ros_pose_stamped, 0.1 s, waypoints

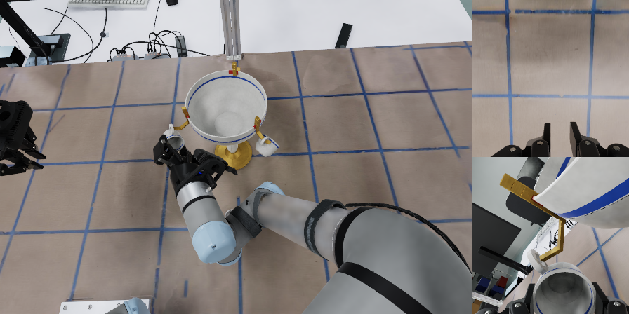R 496 154 223, 87 41 -26, 3 -58 -81, 56. L 421 431 305, 0 0 -100, -100 0 0, 22. Camera 170 -36 814, 42 4 -91, -3 -100 -5
right_pose: {position: {x: 0.4961, y: 0.1538, z: 0.2228}, orientation: {x: -0.762, y: 0.220, z: -0.458, w: 0.402}}
right_gripper: {position: 0.0564}
left_pose: {position: {x: 0.4206, y: 0.4315, z: 0.3055}, orientation: {x: 0.709, y: -0.705, z: 0.002, w: 0.002}}
left_gripper: {position: 0.0218}

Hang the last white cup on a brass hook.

right_pose: {position: {x: 0.4978, y: 0.1481, z: 0.2210}, orientation: {x: -0.764, y: 0.214, z: -0.464, w: 0.395}}
right_gripper: {position: 0.0163}
left_pose: {position: {x: 0.4205, y: 0.4314, z: 0.3050}, orientation: {x: 0.705, y: -0.709, z: 0.003, w: 0.004}}
left_gripper: {position: 0.0219}
